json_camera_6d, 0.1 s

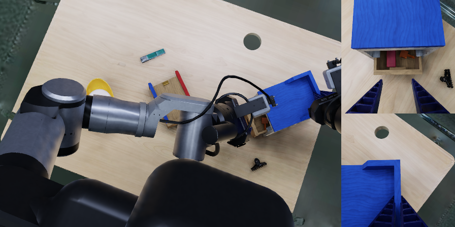R 357 -49 1107, -21 -40 89, 93 -36 6, 9. L 190 15 1149, 55 -6 83, 35 92 -17, 47. Camera 1226, 0 -16 -99
{"right": {"position": [0.357, -0.049, 1.107], "rotation": [-0.293, -0.843, -0.452, 0.932, -0.357, 0.061], "gripper": 0.009}, "left": {"position": [0.190, 0.015, 1.149], "rotation": [0.755, -0.389, -0.528, 0.355, 0.919, -0.170], "gripper": 0.047}}

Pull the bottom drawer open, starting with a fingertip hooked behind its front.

{"right": {"position": [0.357, -0.049, 1.107], "rotation": [-0.293, -0.843, -0.451, 0.932, -0.357, 0.062], "gripper": 0.000}, "left": {"position": [0.186, 0.020, 1.150], "rotation": [0.732, -0.384, -0.563, 0.362, 0.919, -0.156], "gripper": 0.088}}
